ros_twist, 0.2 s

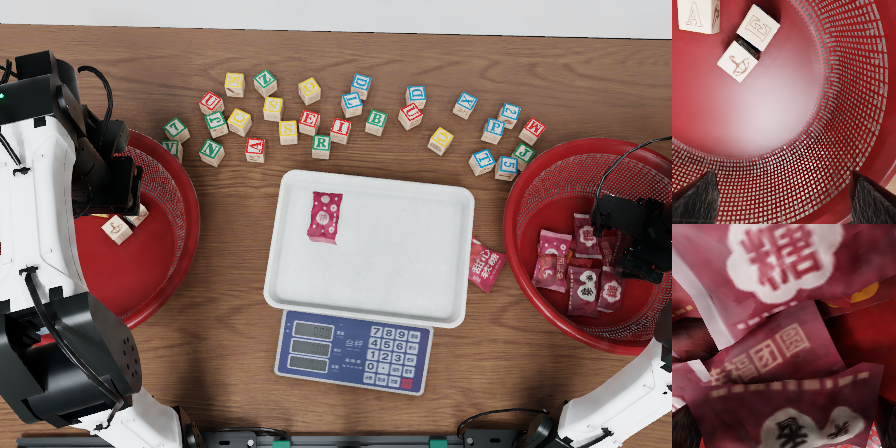R 307 -443 43, -2 1 -100, 89 -45 -2, 81. L 320 343 185, -1 0 -100, 0 -100 0, 62. Camera 27 70 913, 35 -4 -94, -1 -100 4

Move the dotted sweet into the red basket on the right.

right_twist: {linear: {x: 0.000, y: 0.000, z: 0.000}, angular: {x: 0.00, y: 0.00, z: 0.00}}
right_gripper: {position: 0.082}
left_twist: {linear: {x: 0.000, y: 0.000, z: 0.000}, angular: {x: 0.00, y: 0.00, z: 0.00}}
left_gripper: {position: 0.062}
